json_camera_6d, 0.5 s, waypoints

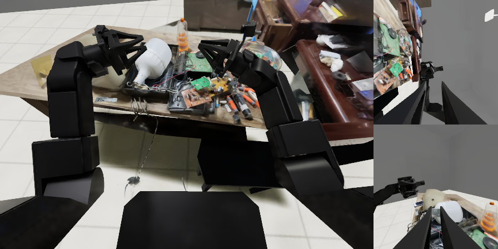R 47 -224 430, -89 -45 -3, 38 -78 50, 14. L -123 -214 401, 93 -36 12, -3 -38 -93, 28. Base. Camera 475, 0 -50 -86
{"right": {"position": [0.047, -0.224, 0.430], "rotation": [0.249, -0.435, -0.865, 0.375, -0.781, 0.500], "gripper": 0.014}, "left": {"position": [-0.123, -0.214, 0.401], "rotation": [-0.375, -0.854, 0.361, -0.031, -0.378, -0.925], "gripper": 0.028}, "base": [0.000, 0.000, 0.000]}

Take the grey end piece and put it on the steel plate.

{"right": {"position": [0.104, -0.242, 0.458], "rotation": [0.131, -0.539, -0.832, 0.508, -0.684, 0.523], "gripper": 0.009}, "left": {"position": [-0.140, -0.216, 0.408], "rotation": [-0.376, -0.854, 0.359, -0.013, -0.383, -0.924], "gripper": 0.030}, "base": [0.000, 0.000, 0.000]}
